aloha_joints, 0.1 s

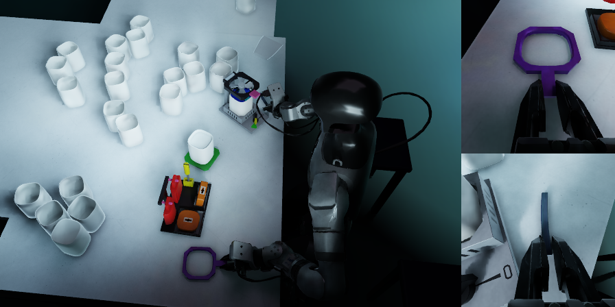R joints -2 -44 16 -6 76 4 -58, 257 -328 10, 55 -54 -64, -71 -71 -1, 9. L joints 22 64 -33 -17 -58 -25 44, 201 274 9, 82 28 -50, 33 -94 1, 16. Camera 58 608 1090, 20 -53 -83, -94 -35 0
[0.383, 1.118, -0.576, -0.300, -1.013, -0.445, 0.771, 0.20, -0.036, -0.760, 0.285, -0.113, 1.333, 0.075, -1.019, 0.12]

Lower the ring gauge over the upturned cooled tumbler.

[0.387, 1.127, -0.572, -0.302, -1.021, -0.442, 0.766, 0.05, -0.036, -0.760, 0.285, -0.113, 1.333, 0.075, -1.018, 0.00]
